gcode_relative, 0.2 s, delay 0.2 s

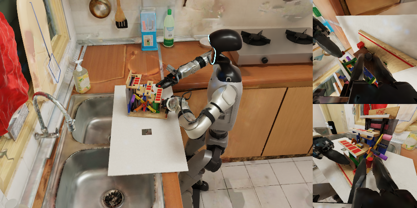R 306 -89 92, 67 72 -18, 73 -68 -1, 13. L 273 -3 49, 48 -61 -62, -1 71 -71, 15. Camera 143 1033 919, 12 -76 -64, -99 -16 0

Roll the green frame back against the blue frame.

T1 G91 G1 X0.0 Y0.0 Z0.0 A0.0 B0.0 C0.0 S0.0
T2 G91 G1 X4.5 Y0.2 Z0.7 A0.0 B0.0 C0.0 S0.0
